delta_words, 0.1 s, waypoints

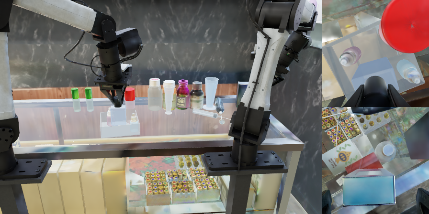R 370 274 869, -39 90 17, 40 1 91, 81. L -139 299 771, 5 96 27, 98 0 -19, 23. Camera 409, 0 39 92, 100 0 0

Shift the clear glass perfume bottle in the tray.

R right 0 tipaway 0 open 1 L right 8 down 2 away 6 ccw 4 close 6
